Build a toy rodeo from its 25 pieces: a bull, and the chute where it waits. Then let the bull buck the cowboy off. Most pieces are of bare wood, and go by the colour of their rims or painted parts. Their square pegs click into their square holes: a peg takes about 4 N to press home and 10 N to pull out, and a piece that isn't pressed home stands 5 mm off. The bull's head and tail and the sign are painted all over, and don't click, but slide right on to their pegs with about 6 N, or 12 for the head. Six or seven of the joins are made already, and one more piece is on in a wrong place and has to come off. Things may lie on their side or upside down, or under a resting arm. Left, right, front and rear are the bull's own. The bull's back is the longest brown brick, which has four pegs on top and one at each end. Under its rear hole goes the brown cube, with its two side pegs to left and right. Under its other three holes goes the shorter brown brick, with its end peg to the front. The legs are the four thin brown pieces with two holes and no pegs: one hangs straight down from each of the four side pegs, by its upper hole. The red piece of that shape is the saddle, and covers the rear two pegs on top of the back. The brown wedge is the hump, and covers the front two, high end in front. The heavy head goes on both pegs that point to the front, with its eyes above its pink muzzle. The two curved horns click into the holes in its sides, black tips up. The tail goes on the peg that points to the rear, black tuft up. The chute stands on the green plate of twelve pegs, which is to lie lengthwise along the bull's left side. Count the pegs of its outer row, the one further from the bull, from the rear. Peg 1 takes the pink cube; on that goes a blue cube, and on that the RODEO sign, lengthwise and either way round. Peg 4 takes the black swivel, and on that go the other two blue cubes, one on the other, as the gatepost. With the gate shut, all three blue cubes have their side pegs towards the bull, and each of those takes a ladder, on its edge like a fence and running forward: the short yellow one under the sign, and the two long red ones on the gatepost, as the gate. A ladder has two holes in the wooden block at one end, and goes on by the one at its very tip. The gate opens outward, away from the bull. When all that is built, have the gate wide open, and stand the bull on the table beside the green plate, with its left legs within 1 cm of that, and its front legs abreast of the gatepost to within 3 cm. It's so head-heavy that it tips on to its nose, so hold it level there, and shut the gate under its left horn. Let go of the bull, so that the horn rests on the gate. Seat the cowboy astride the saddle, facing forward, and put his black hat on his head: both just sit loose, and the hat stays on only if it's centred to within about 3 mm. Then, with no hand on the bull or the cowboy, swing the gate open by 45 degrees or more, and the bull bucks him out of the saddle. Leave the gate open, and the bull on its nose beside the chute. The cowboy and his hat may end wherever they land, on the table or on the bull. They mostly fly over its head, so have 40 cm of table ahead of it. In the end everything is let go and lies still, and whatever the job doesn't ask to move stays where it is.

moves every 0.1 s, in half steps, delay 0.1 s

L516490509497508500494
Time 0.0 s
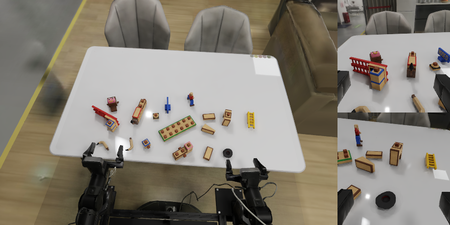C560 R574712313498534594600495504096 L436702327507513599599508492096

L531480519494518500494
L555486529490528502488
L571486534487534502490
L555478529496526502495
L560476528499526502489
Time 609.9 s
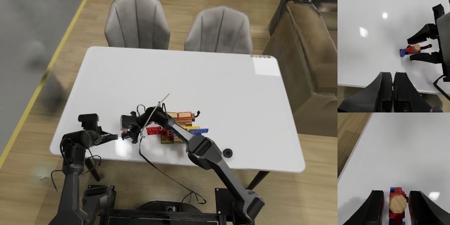C560 R446728351432572491485498599025 L432697335504587549600495500001

L485520511481468476506
L487520510479464472500
L491522508478464470507
L493520508479462469505
L498520506479462469506
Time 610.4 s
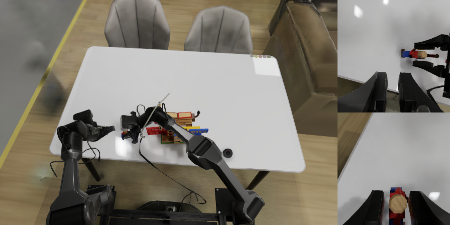C560 R446728351432572491485498599025 L428702339509592538594480526012

L500522503478462468500
L503520503479464466506
L507520501479464466505
L511518502479464466507
L514516502480464465505
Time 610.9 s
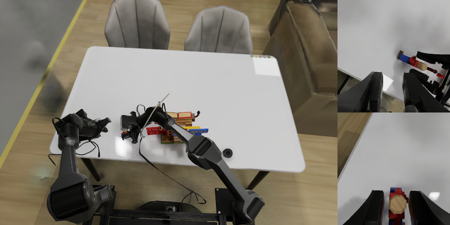C560 R446728351432572491485498599025 L427706342518594530579468552022

R496486499 L516514503480462465506
R491472498 L517514504482462466500
R489462498 L523512504480462465507
R487460497 L524512502480464465505
R493462499503502500500 L529510504482464463507
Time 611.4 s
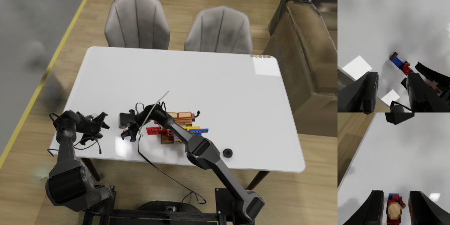C560 R443722351431571491485498599025 L427711346528592527554462575032

R500464503 L529508504482464463505
R506464511503506500500 L533506505480462462505
R511458518503508500500 L534506503479462463500
R516456524504510501500 L537504503479464463500
R517454533506512502500 L538502501479464463500
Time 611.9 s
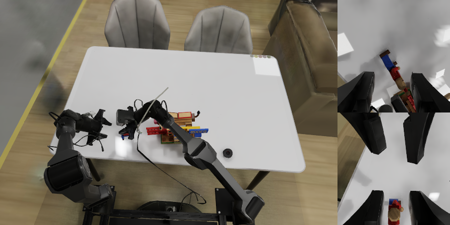C560 R444716351431572492487499599025 L430715349538589525528463589038

R531442547507516504500 L537500500479468463500
R540426558509520505500 L535500499479470466500
R541424556509520505500 L534498495481476470500
R545460546504514498500 L535496496481476470500
R545496533500508494500 L536494494484478470500
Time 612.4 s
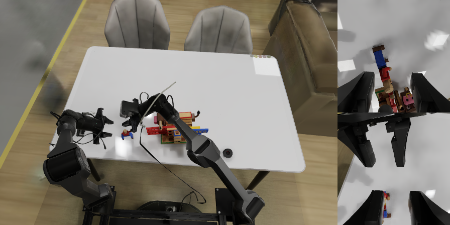C560 R449707358430571499496497600025 L433718352546585525502471596038

R543518527496504489500 L536492494484480470500
R533518520499504492500 L533490489487486475500
R518506516 L541490483482488472500
R508496515506502500500 L548490478479488466500
R501488517507502504500 L551488475477490465500
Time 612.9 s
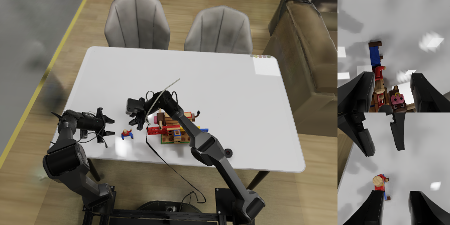C560 R456710360434575497498503600025 L434719354551582525486479597038

R503488515507502504500 L552488473479496469500
R504496514504502501500 L550488472484500473500
R504500514 L550488472487504475500
R502496513506504502500 L553488472488506477500
R501498508 L553488472488506477500
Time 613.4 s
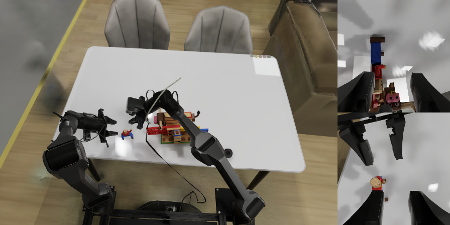C560 R456709361433574498498501600025 L437722354556579523479487597038

R500500506 L548484472490506478500
R499494504 L542482473491506479500
R499494502 L538478472492506482500
L538478472493506484500
L538476472493506484500
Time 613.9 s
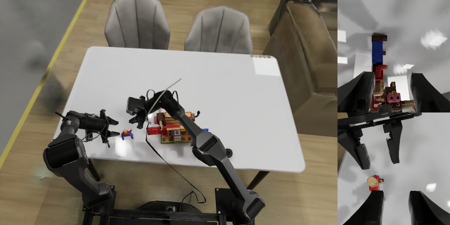C560 R456709362433574500499499600025 L439723354558578521478490597038

L538476472493506484500
L532478475495506485500
L524480481496504489500
L516486487498504493500
L509492492
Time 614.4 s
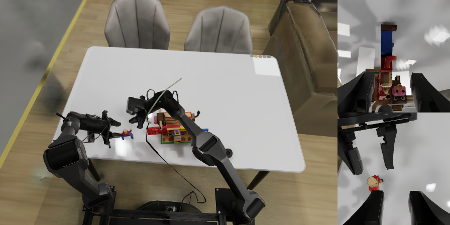C560 R456709362433574500499499600025 L442721352563575518480493598038

L504496495
hold
hold
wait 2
L516514500502504491500
L528524501502506486500
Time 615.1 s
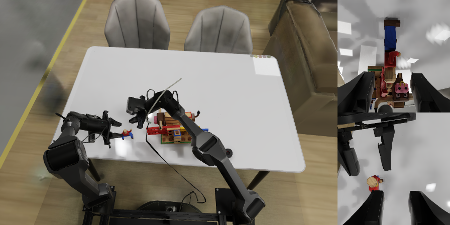C560 R456709362433574500499499600025 L444720351565574518480494598038

L533530502502508483500
L529532504498506490500
L523530504495504496500
L519528503
L510520503
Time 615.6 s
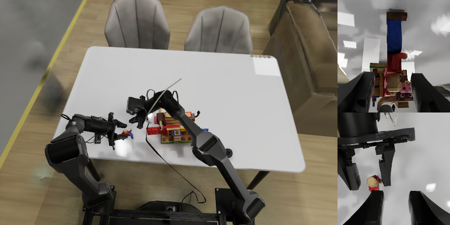C560 R456709362433574500499499600025 L449724351571569515484496599038

L509518502496500502500
L509518502
L510522503493500502500
L511522502492500501500
L510520503492498501500
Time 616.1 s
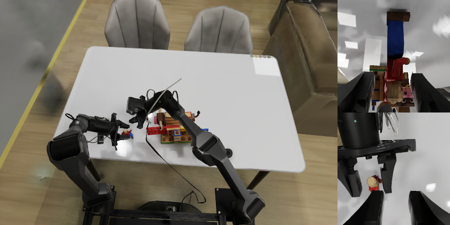C560 R456709362433574500499499600025 L452726351570570513484498599038

L505514504
L500510503
L497508503499500502461
L499508502499500502461
L499508502500500500475
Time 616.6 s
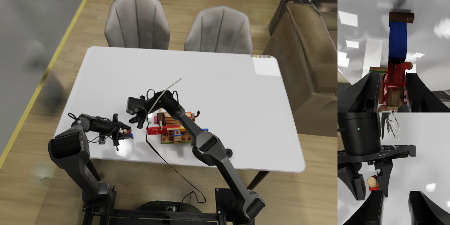C560 R456709362433574500499499600025 L453728351570570512483500599020

L499508502500500500485
L499506502499500502485
L497506500499502502485
L497506500
L498506499
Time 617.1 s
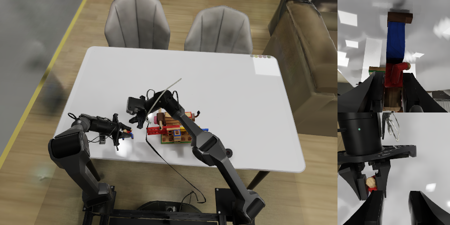C560 R456709362433574500499499600025 L453728352570570512483500599015

L498506499
L498504499
L498504499
L498504499
L498504499
L498504499
L498504499
L498504499
L498504499
L498504499
L498504499
R526484501498508499500 L498484499
R550466501498516496500 L500462500
R571458500498522496500 L498456506506504505490
R584458504498524496500 L497452510515510510490
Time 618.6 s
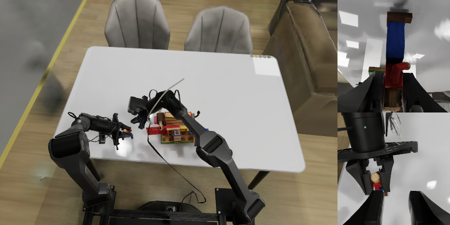C560 R460705360434575502504500600025 L453727352570571511483501599015

R580472503497522495500 L500454513521514513490
R582484499495522493500 L502458510524520512490
R585494496495522493500 L503460508524522512490
R585498496495522493500 L503462508524524512490
R588502496495522493500 L506462508525526514490
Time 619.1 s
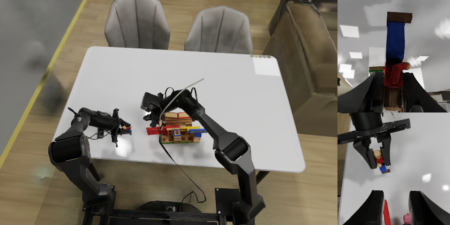C560 R476696359437577512518500598025 L452723354565575512494490599015

R589506495494520492500 L506462508525528514490
R587510493494520492500 L506462508526526512490
R587514493494520492500 L506462508526526512490
R590518493492520491500 L505462510528526513490
R587522493492520491500 L505462510528526513490
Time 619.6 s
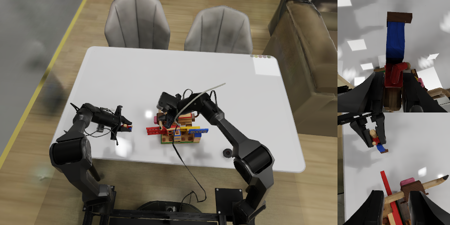C560 R494692356441578519530499595025 L454720355561579510512478597015

R589524495492520491500 L504460511528526513490
R590528493491522492500 L504460511527526515490
R589530495489520491500 L504460511527526515490
R589530495489520491500 L504460511528526513490
R590530496488522490500 L504460511528526513490
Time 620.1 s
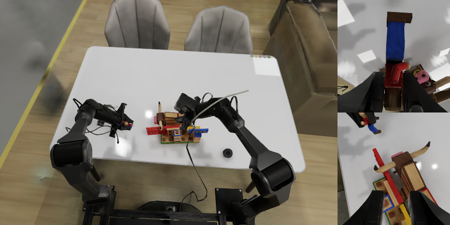C560 R511689353445579527543499590025 L455717356556582510532468589015

R587532493487520491500 L504460514528526513490
R589534492485520490500 L503458515529526515490
R591534489482520490500 L503458515529526515490
R590534490482520490500 L503458515531526513490
R590532490479520490500 L503456515531526513490
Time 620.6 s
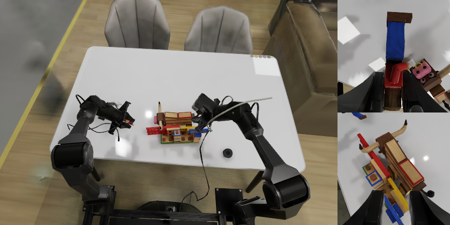C560 R529686351451580535556498583025 L456714357551585510549461578015

R590530490479522490500 L503454515532526515490
R587530491478522492500 L501454517531524516490
R589528492478522492500 L503454518532524515490
R589526492477522493500 L503452518532526515490
R587524493477520493500 L501452520532526515490
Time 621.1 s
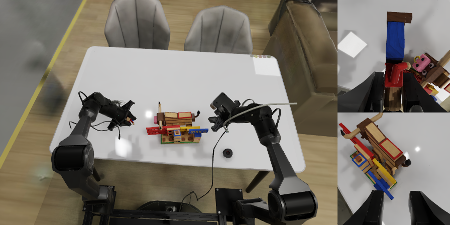C560 R546682349459582540568498573025 L457710358547588512565457562015

R558528497478514495500 L503448521535528517490
R531534500480506496500 L505444522540532518490
R513538503481502497500 L506440524541536520490
R508540507483500498500 L505438525543538521490
R508540507483500498500 L505436525544538522490
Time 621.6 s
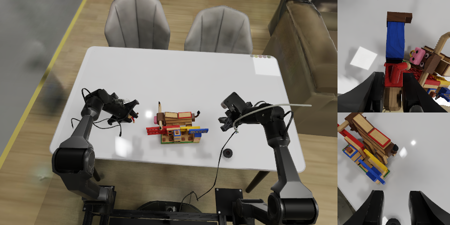C560 R554681347463584541573499568025 L459705360542590515581456539015

R508540507483500498500 L505436525544536522490
R505536507484500500500 L506434526544536522490
R503526505489500498500 L506434526544536522490
R502514501493500499500 L506434526546538521490
R500506500 L506432529546538521490
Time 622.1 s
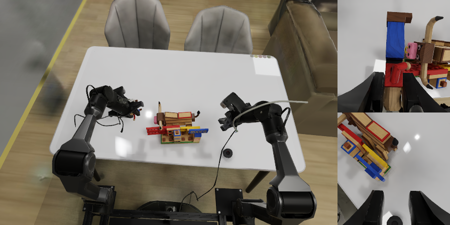C560 R555685348464586535573503568025 L462700361535592519593463507015

L506432529546538521490
L508430528546538524490
L508430528546538524490
L509430529546538524490
L508430531547538522490
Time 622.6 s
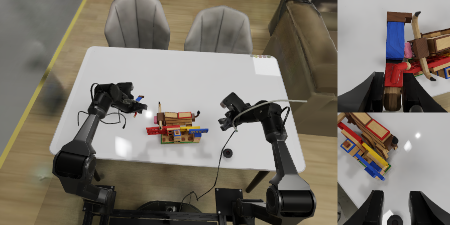C560 R555685348464587534573504568025 L465695363529592524594477475015

L509430532547538522490
L509430532546538524490
L511428533546538524490
L511430533544538522490
L511434533544538522490
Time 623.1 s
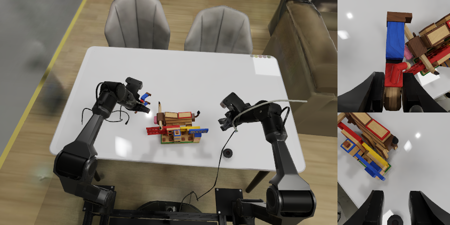C560 R555685348464587534573504568025 L468690365524592530584495447015

L514436533543538524490
L514438533543538524490
L514440536543538524490
L516442537543540524490
L517444538542540525490
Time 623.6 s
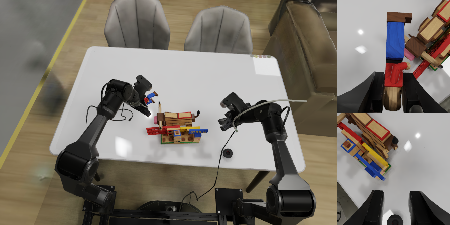C560 R555685348464587534573504568025 L473686366520591536562517424015

L517442538542540525490
L520444538542538525490
L520444538540538524490
L521446537540540524490
L521446537539540525490
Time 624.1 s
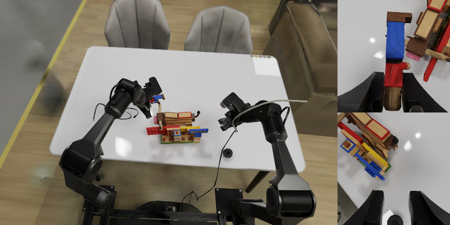C560 R555685348464587534573504568025 L477685368516590539536532412015

L521448537539540525490
L523448538539540525490
L524450536539540525490
L527450536539540525490
L528452538537540524490
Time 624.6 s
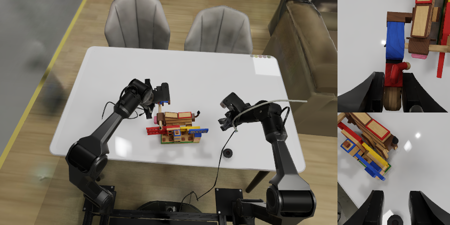C560 R555685348464587534573504568025 L483686370511590542502542409015

L528452538537540524490
L530452536537540524490
L532452536537542524490
L532452536537542524490
L534452537537542524490
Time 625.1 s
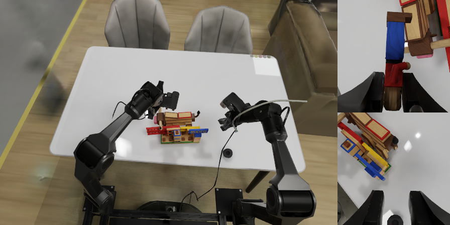C560 R555685348464587534573504568025 L489689371506589544468544416015

L535450536537542524490
L537448537539542523490
L540446537537544521490
L542446537537544521490
L544444535537544521490
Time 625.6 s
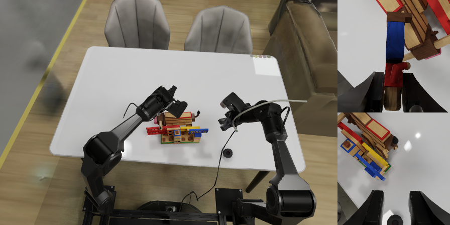C560 R555685348464587534573504568025 L497694372501588547435537434015

L545444533540544521490
L546444532538544520490
L546442532538544520490
L548442530538546520490
L549440529538546520490
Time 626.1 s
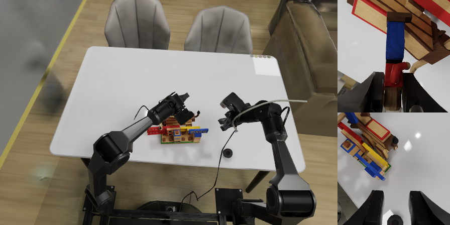C560 R555685348464587534573504568025 L504698372499586551415526455015

L550440527538546520490
L552440526538546520490
L547446525537542518490
L540450524534536513490
L534454524532530509490
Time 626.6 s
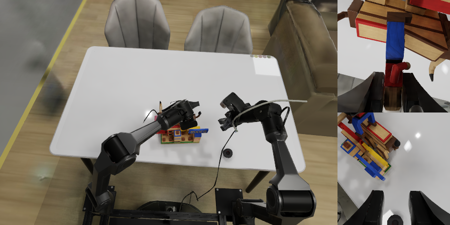C560 R555685348464587534573504568025 L513700371500582558402512482015

L523454525527522505490
L518460526526516501490
L513464527524512497490
L512470526521510494490
L512476526519508493490
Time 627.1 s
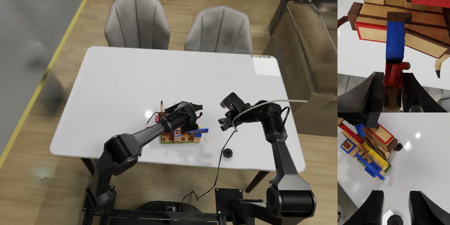C560 R555685348464587534573504568025 L515700371500579561401507491015

L510482525519508493490
L512480523518508492490
L510480522516508493490
L511480520515508495490
L511480520514508493490
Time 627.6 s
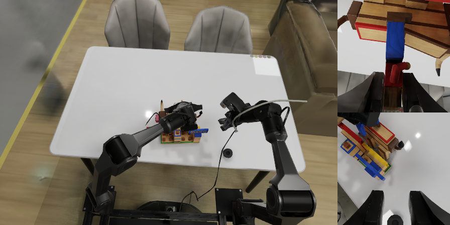C560 R555685348464587534573504568025 L515700372501577563401507492015

L511480520514508493490
L511480520514508493490
L511480520514506493490
L511480520515508495490
L511480520514508493490
L511482520514506493490
L511480520514506493490
L511480520514506493490
L511480520514506493490
L511482520514506493490
L518494518506504502490
L524506518497502510490
L535508527495504515490
L542510531497506513490
L537508527502508507490
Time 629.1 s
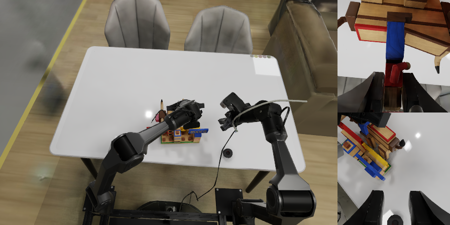C560 R555685348464587534573504568025 L517700374495579561400501492015

L517516514500502506490
L502526504
L497524503
L499530502
L499536502
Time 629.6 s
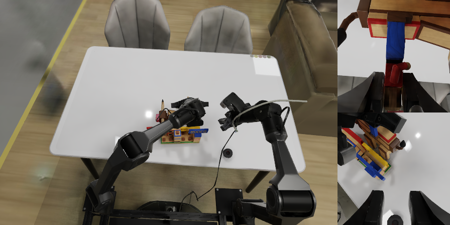C560 R555685348464587534573504568025 L521700377498579562400501495015

L497540500
L496534502
L492488509511500499490
L491490511511500499490
L492490509511500499490
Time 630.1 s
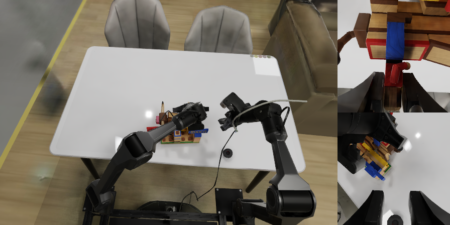C560 R555685348464587534573504568025 L523710375496582557400499494015

L492490509510500501490
L494490510509502502490
L494490510509502502490
L492490512509502502490
L492490512509502502490
L494490510509502502490
L494490510509502502490
L492490512509502502490
L492490512509502502490
L494490510509502502490
L494490510509502502490
L492488512509502502490
L492490512509502502490
L493492505510502503490
L493494499511500502490
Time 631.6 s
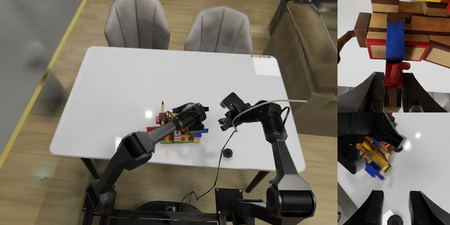C560 R555685348464587534573504568025 L523710375496581558400500493015

L493496496511500502490
L494496498510500503490
L493496499507502504490
L493496499505502504490
L493496499505502504490
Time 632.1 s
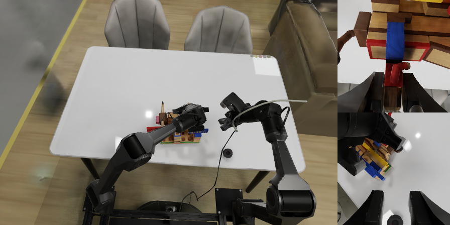C560 R555685348464587534573504568025 L523709375495579561400500493015

L493496499505502504490
L493496499505502504490
L493496499505502504490
L493496499505502504490
L493496499505502504490
L493496499505502504490
L493496499505502504490
L493496499505502504490
L493496499505502504490
L493498499
L494498498
L494498498
L494498498
L494498498
L494498498
L494498498
L494498498
L494498498
L494498498
L494498498
L494498498
L494498498
L494498498
L494498498
L494498498503502503516
L494498498503502503516
L494498498503502503513
L499476507508504499500
L501478508508506499500
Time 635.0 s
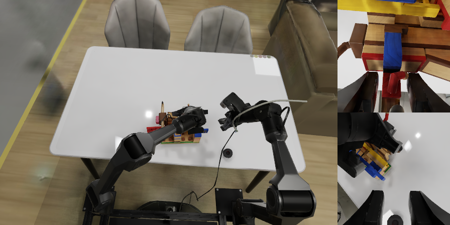C560 R555685348464587534573504568025 L522713373493581559400498491030

L502480507507504498500
L502480507506502500500
L502482507
L500482506
L500484506
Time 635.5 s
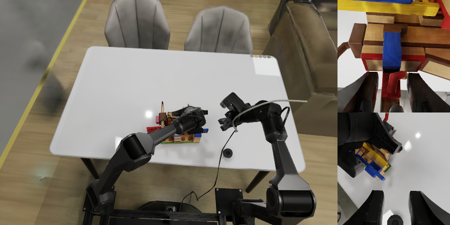C560 R555685348464587534573504568025 L522713374494580560400497493030

L500486506
L502486504
L502488504
L502488504
L502490504
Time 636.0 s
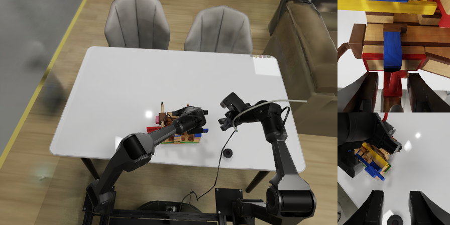C560 R555685348464587534573504568025 L521712373493580560400497493030

L502492504
L502494504
L500494503
hold
hold
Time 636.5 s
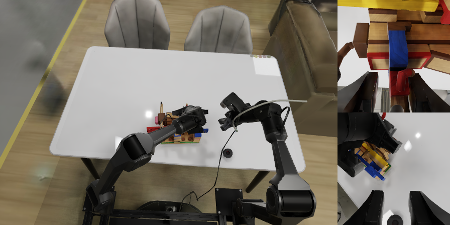C560 R555685348464587534573504568025 L522711374494579560400497493030

hold
L499498502501500498515
L499500502501500498515
L497500500500500500508
hold
hold
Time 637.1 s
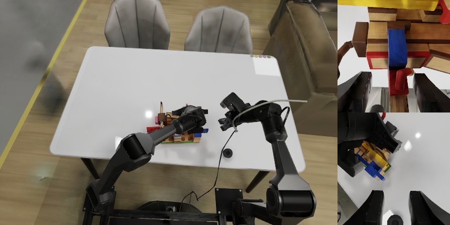C560 R555685348464587534573504568025 L521711374493579561400497493044

hold
R508528494492502493513 L495486496
R517558486485502487513 L492470493
R518554489486504488507 L492472493
R523564486485504484517 L492466493501502498500
R527570484484504481517 L494460495501504496500
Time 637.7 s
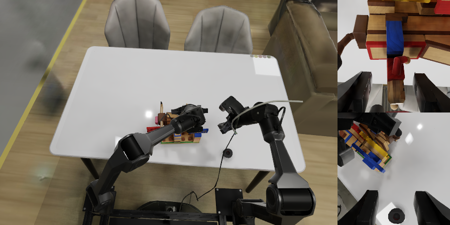C560 R557691346468590529574505567041 L521707374495579562400498494044

R528574482483504480509 L497460495501504496500
R532578475481504479518 L498458493502506494500
R535580472480502477517 L500456494502508491500
R533576471481502479509 L501458496503508490500
R536576468481500476505 L497464495502506491500
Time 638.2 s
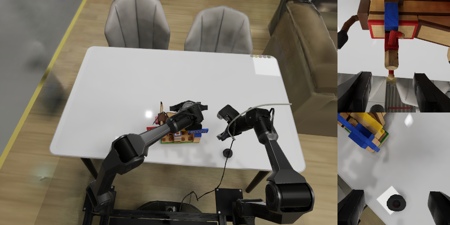C560 R561705341479596518576504565069 L520697373500577564400502497044

R538578462480498475500 L492472493501504496500
R532560469486498480500 L494484495
R532554469486496480500 L506516500497502500500
R530550471487496481500 L515542505495500503500
R529544472487496481500 L519550506495498503500
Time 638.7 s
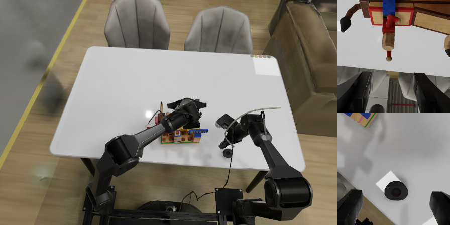C560 R565716335490599508576502565073 L519692372503576566400504499044

R529542472487496484500 L517542504
R525536474489496485500 L515526505
R524534476490496487500 L512512505
R522530477490496487500 L510508503
R520528480492496488500 L510508503
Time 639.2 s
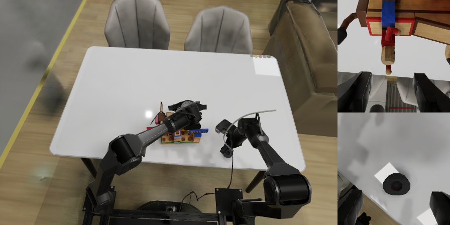C560 R568722332495600504575501566073 L519697372500577564400502498044

R517528483492496491500 L510510503
R517528486494496492500 L510508503
R516528487494496492500 L509506502
R515524486494496492500 L504502501
R515518486494496492500
